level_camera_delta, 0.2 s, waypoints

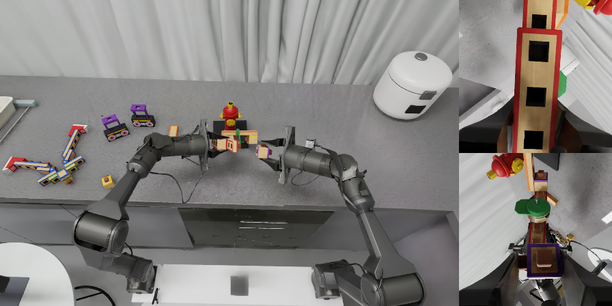R 106 631 428, -77 39 51, -8 73 -68, 42. L -12 680 487, 87 37 33, 1 -67 74, 31. Camera 870, 0 83 55, 100 0 0

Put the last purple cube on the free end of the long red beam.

R481501505493495507458 L505505493501505502469
